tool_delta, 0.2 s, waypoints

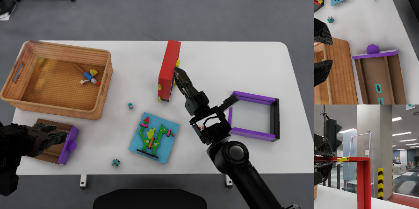R 79 692 418, -47 -1 88, -1 100 0, 9. L -299 711 207, 17 87 46, -93 0 36, 31. Camera 872, 2 92 39, 100 -2 0

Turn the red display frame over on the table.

R500498500500500500491 L500500500500500500499
